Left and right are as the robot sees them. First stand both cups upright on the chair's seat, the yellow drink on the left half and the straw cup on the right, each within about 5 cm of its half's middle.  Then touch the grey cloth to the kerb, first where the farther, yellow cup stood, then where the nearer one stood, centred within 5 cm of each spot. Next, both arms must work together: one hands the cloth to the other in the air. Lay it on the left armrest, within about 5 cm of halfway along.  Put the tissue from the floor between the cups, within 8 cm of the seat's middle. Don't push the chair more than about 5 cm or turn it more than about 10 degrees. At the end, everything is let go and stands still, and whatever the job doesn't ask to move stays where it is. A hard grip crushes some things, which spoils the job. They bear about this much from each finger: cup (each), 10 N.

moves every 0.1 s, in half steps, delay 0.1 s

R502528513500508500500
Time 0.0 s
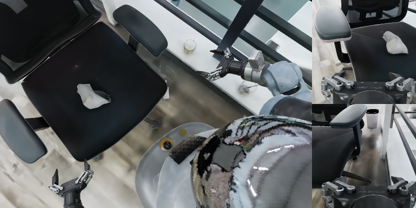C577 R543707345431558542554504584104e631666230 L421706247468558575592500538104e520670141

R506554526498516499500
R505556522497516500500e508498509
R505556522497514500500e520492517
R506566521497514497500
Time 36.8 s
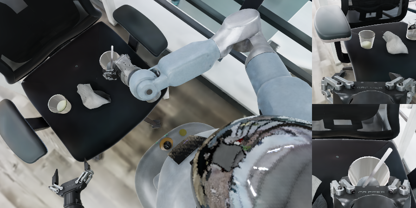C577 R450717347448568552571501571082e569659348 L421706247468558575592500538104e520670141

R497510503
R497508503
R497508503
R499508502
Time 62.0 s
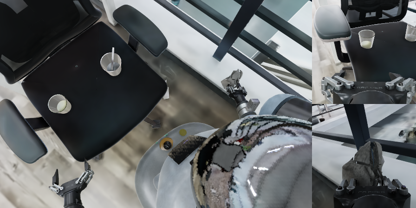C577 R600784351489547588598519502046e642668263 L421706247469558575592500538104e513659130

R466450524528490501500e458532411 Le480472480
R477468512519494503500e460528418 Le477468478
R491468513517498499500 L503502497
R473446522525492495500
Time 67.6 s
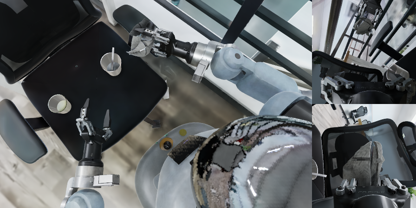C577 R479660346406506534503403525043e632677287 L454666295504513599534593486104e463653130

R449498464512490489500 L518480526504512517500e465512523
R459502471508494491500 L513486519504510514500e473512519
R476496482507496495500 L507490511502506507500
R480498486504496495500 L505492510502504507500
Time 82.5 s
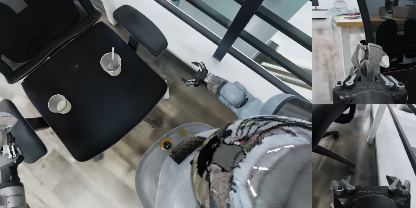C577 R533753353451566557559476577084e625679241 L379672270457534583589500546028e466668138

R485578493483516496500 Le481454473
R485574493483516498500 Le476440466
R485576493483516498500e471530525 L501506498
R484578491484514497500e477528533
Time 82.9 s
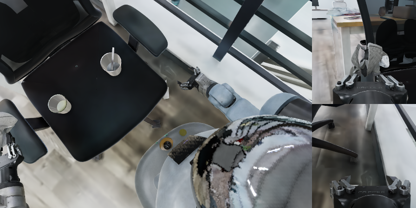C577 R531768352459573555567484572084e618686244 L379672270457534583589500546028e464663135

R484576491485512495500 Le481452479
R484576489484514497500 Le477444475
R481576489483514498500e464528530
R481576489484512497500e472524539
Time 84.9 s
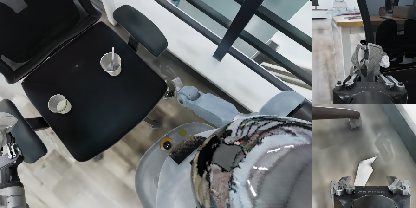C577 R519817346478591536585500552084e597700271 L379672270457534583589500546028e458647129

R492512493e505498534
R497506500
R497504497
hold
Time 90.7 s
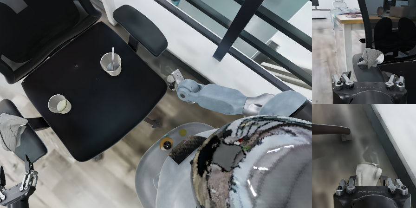C577 R523798357485588545584487552052e609693289 L390672249457534584589499546076e486644121

R496380526516478490500e550456556
R492376522516478490500
R484376507511478491500
R484376500508480491500
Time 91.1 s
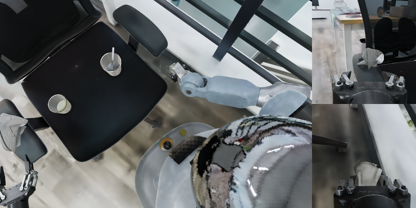C577 R524772362486584552573473563052e618683302 L390672249457534584589500546076e486644121

R477374490505482491500
R472376481502482491500e500408632
R462380467498482493500
R461384459495486493500
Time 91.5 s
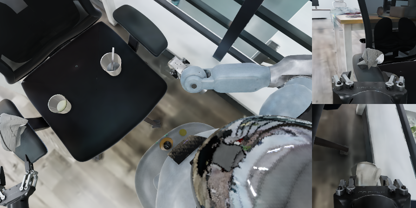C577 R522751359487585551565468569052e620671320 L390672249457534584589500546076e486644121

R456392444492488493500
R453396438490490494500e422412612
R445404435488490495500e390356640
R447400444491490495500e366316635
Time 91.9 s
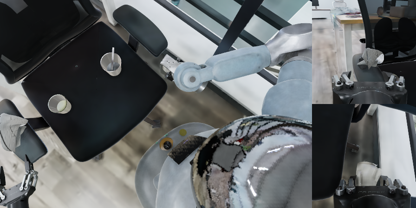C577 R513730345488590541558473577052e605652341 L390672249457534584589500546076e486644121

R440400441491488495500e365330603
R433398440491486495500e369354570
R431414454497484500500
R438438462497488503500
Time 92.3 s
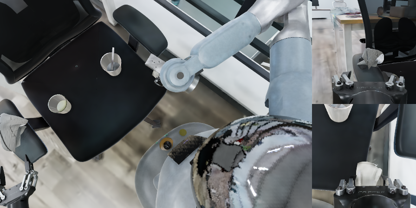C577 R501713333487593534551477583052e584628357 L390672249457534584589500546076e486644121

R444454460495490503500e438452510
R441456468496490505500e441446507
R444462470498490506500
R441466471498488506500
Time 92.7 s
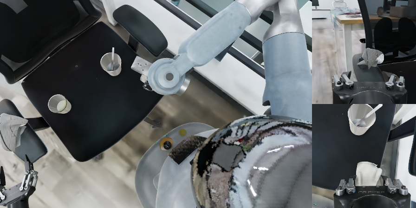C577 R490705325483594529545481587052e572618358 L390672249457534584589500546076e486644121

R442466469496488505500e449454498
R438468471496488507500e449444495
R436470477499488507500
R440474475499490507500
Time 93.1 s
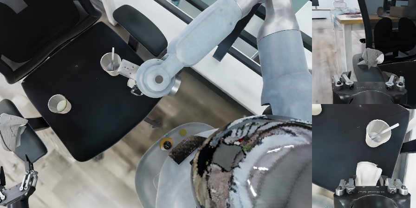C577 R478699318477594525537485592052e562611358 L390672249457534584589500546076e486644121

R436476474498488509500
R431478476499488510500e458454488
R432480478499488510500e455446485
R431490488499492510500
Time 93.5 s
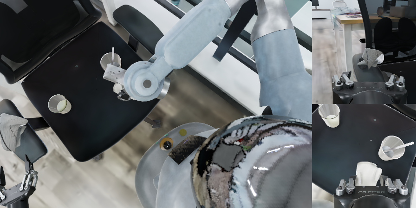C577 R465695312468593520530489595052e553607356 L390672249457534584589500546076e486644121

R430506493499496510500
R430512490499498510500
R433522495498502509500e455506488
R434532504496506507500e458512488
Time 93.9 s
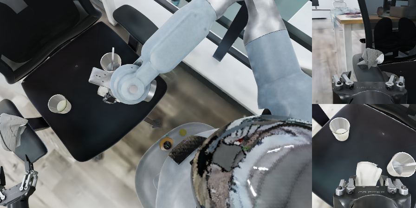C577 R451697310461590518528493596052e545607354 L390672249457534584589500546076e486644121

R440538512499508507500
R444546513498510509500
R451554514496512507500
R453558518496514505500
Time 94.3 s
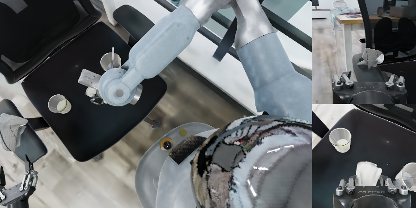C577 R440704311458588519534496594052e539612352 L390672249457534584589500546076e486644121

R456558518496514505500
R459560520498514506500e481570489
R463562518499514504500e485576487
R475570508497510503500
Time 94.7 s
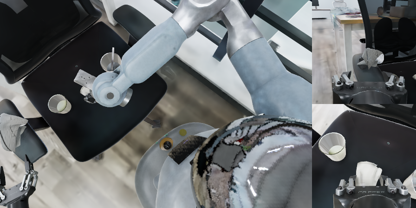C577 R432715315456587522542499591052e534622350 L390672249457534584589500546076e486644121

R482570506497506503500
R493572508
R496542505500502500526e501540493
R499514502501502498526e504526495
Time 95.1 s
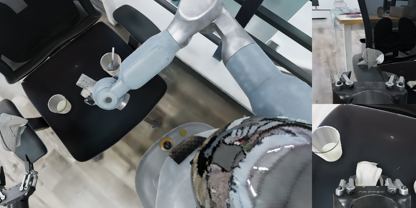C577 R429728316456587522546501589054e532632348 L390672249457534584589500546076e486644121

R498500499500500500521
R499498502500500500507
hold
hold
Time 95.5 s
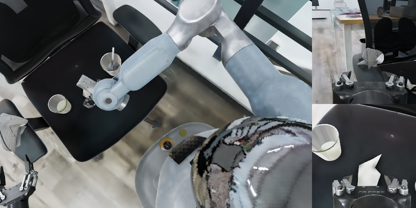C577 R428729316456587522546500589077e533635347 L390672249457534584589500546076e486644121

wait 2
R508476497
R518454492
R523426483
R531414476e528478516
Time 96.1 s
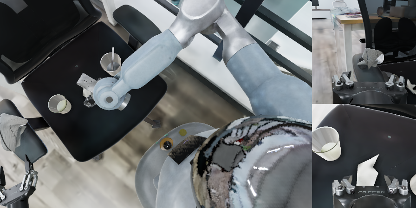C577 R432721315457587523547500588077e535631349 L390672249457534584589500546076e486644121

R532404475e528474516
R533404473
R532402475
R532402478
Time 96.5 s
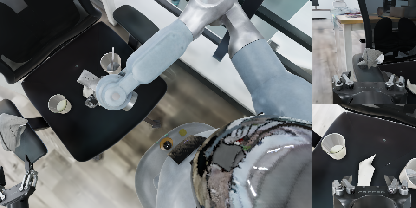C577 R438705312457587523547500588077e539626352 L390672249457534584589500546076e486644121

R519440484
R504478493e503474503
Re500484500
hold
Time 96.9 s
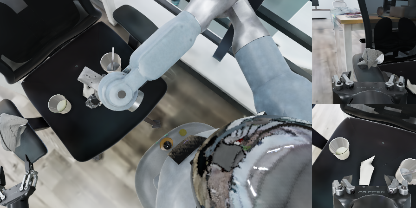C577 R442695309456587522546500589077e540620353 L390672249457534584589500546076e486644121

hold
hold
hold
hold
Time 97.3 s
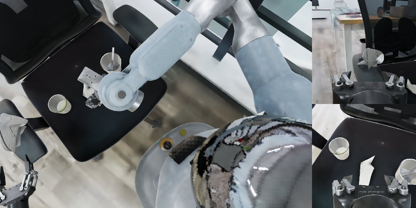C577 R442695309456587523546500589077e540619353 L390672249457534584589500546076e486644121

hold
hold
hold
hold
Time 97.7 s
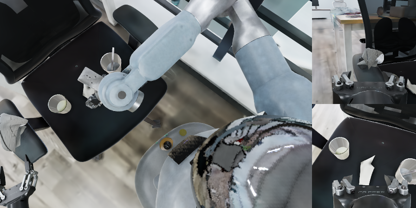C577 R442695309456587523546500589077e540619353 L390672249457534584589500546076e486644121

hold
hold
hold
hold
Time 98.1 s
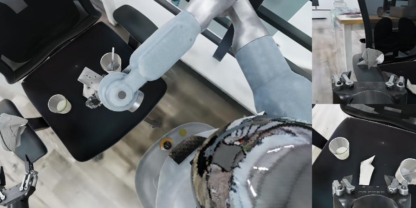C577 R442695309456587523546500589077e540619353 L390672249457534584589500546076e486644121

done
